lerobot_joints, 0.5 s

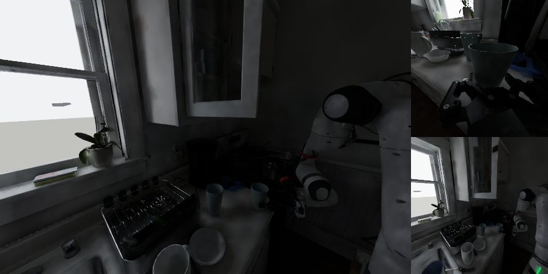R joints -12 12 -28 -159 105 99 12, 430 -62 56, 81 56 -17, 57 -82 0, 87. Camera 165 547 551, 72 -66 -23, -68 -73 -3
{"j1.pos": -11.9, "j2.pos": 12.1, "j3.pos": -27.6, "j4.pos": -159.1, "j5.pos": 104.6, "j6.pos": 98.7, "j7.pos": 12.1, "grip.pos": 99}

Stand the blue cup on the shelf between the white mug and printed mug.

{"j1.pos": -11.7, "j2.pos": 12.1, "j3.pos": -27.7, "j4.pos": -159.1, "j5.pos": 104.6, "j6.pos": 98.7, "j7.pos": 12.1, "grip.pos": 49}
